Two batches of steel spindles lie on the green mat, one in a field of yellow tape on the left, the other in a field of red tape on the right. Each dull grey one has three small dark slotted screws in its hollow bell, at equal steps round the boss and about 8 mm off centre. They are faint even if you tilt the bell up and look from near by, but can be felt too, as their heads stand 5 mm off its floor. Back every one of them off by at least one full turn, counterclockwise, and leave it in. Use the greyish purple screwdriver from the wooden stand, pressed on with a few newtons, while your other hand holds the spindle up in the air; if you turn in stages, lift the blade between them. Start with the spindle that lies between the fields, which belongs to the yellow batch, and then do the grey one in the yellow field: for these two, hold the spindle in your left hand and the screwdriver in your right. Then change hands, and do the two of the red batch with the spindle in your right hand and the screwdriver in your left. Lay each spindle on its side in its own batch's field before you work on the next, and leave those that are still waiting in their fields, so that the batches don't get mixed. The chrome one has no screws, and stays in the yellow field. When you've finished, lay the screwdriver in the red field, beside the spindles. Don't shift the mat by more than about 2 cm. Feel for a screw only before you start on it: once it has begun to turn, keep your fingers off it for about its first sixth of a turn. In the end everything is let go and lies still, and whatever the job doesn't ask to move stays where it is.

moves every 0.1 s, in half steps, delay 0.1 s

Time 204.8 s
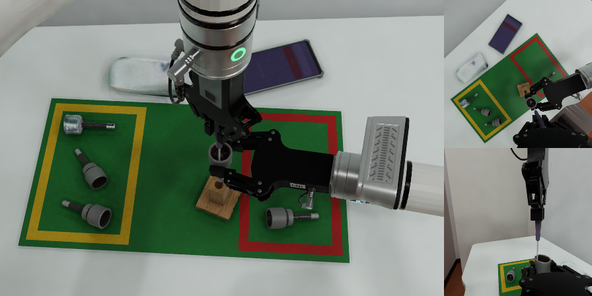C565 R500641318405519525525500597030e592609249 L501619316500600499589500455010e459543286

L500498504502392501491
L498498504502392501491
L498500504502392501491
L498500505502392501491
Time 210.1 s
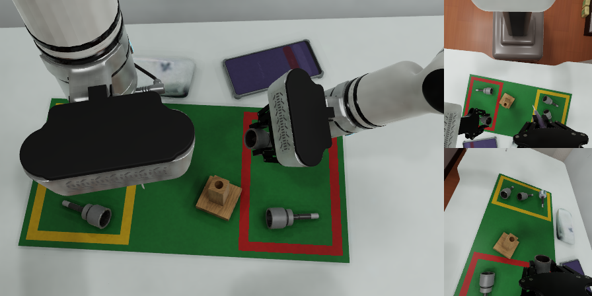C565 R516660334458588521484470594030e592577284 L478614305500600500400500504010e431537284

R530520542506484461490 L502496501500604500491
R525516537507486466490 L498500499500592500491
R518510532506492476490 L498500499500562500491
R517510530505492480490 L498500499499552502491
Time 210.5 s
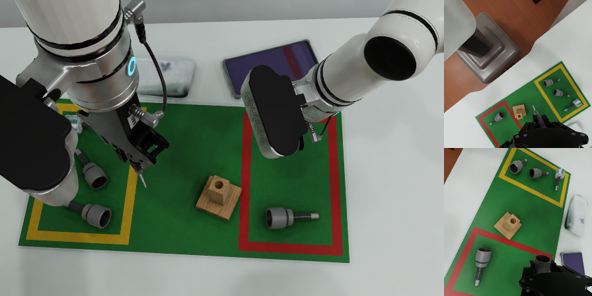C565 R519663338476595519469474591030e581573291 L479614306501600500423500564010e431538285

R522512529503494479490 L499498497499552502491
R517510525504494482490 L500498500500548500491
R514508522503494484490 L500498500500544500491
R517506521504496486490 L498498499500534500491
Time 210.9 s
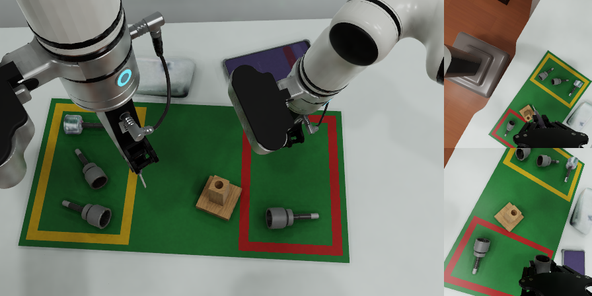C565 R522665341486598517461479590030e574572294 L479614306500600500451500587010e431539285

R516506523503496488490 L498498499500562500491
R518508523502496486490 L496498498500598500491
R516506518502498490490 L496500498499560502491
R506502511 L499500497499512502491
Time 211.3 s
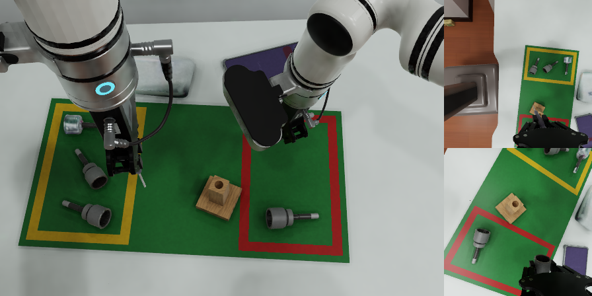C565 R523667342493598517457482589030e569572295 L479614306500600500497500600010e431539285

R510500513
R510500513
R510500513
R509500510
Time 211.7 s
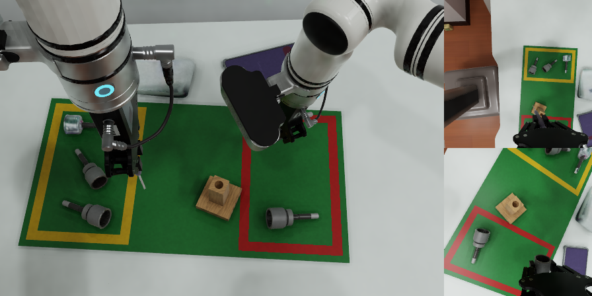C565 R523667343493598517457482589030e568571295 L479614305500600500497500600010e431540285

R508500508
R506500507
R506500505
R505500504
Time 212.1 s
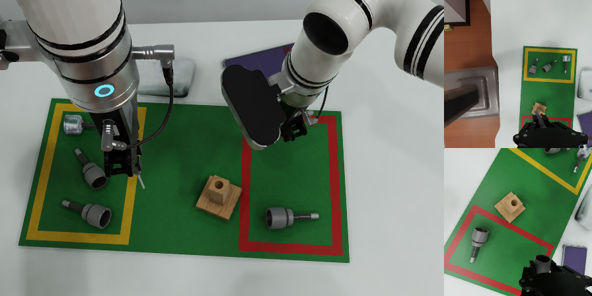C565 R524667344493598518457481588030e568571295 L479614305500600500497500600010e432540285

hold
hold
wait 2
R500516500 L500500500500548500491
R500532500 L500500500500596500491
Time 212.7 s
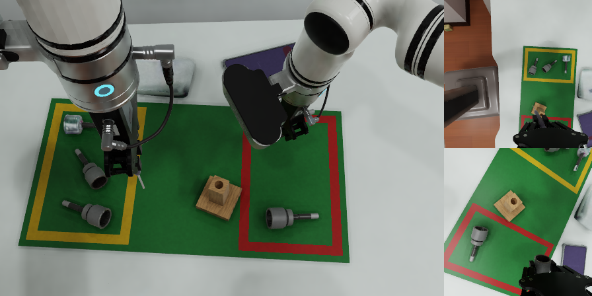C565 R524667345493598518457480588030e568573295 L479613305500600500512500599010e432540285

R498556495 L499502502500608500491
R495568496 L498504499500608500491
R495562491 L498504499500608500491
R495550491 L498504499500608500491
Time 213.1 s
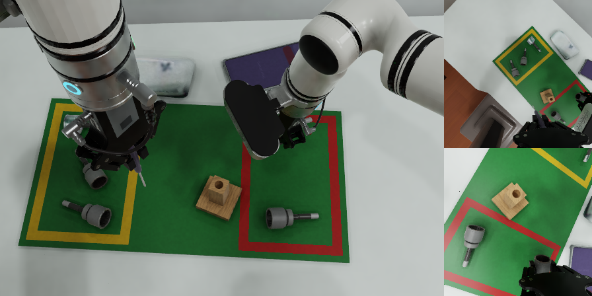C565 R525678345494598518457481588030e565578293 L479613306500600501582499558010e432541286

R495530496 L498502499500608500491
R497520497 L499502497499608502491
R495508496500500500518 L501510503503564499491
R495504496500500500518 L504516506504520495491
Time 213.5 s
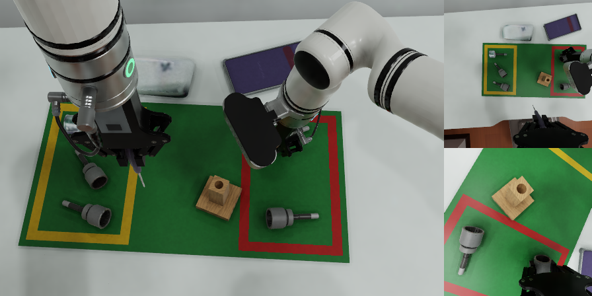C565 R524683344494598518458481589031e563580292 L479614306501600501600499493010e430543286

R498486495500500500515 L508530517511514490491
R501470492 L515540526517520486491
R509448491 L513542525517520486491
R516434488 L512538523516518488491
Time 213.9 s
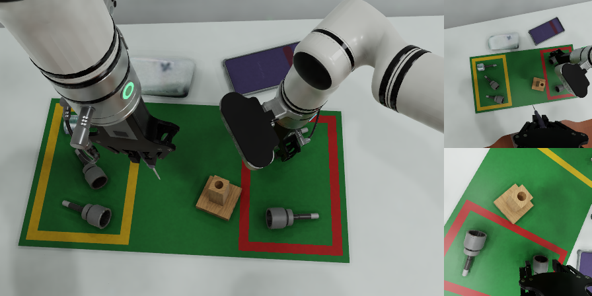C565 R524677342493598518458481589046e567578293 L482620310510599510598493480010e425548285

R516436489 L507532518516516489491e465518489
R532446488 L507532518516516489491e466520487
R544450480 L510532522517516490491
R551458479 L509532519515514491491
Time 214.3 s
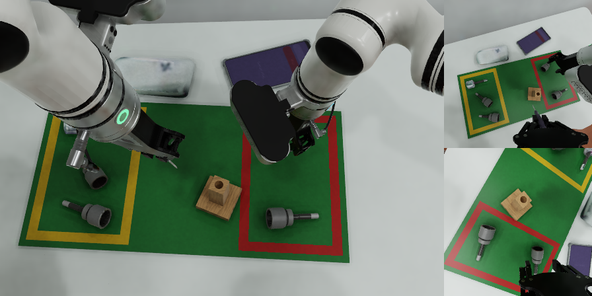C565 R529666339494598519457480588046e576571293 L484627314519596521594489467010e419553283

R554464476 L511530516515514491491
R557468471 L511532516515516491491
R562468469 L511534514515516491491
R564468469 L512534516517514492491
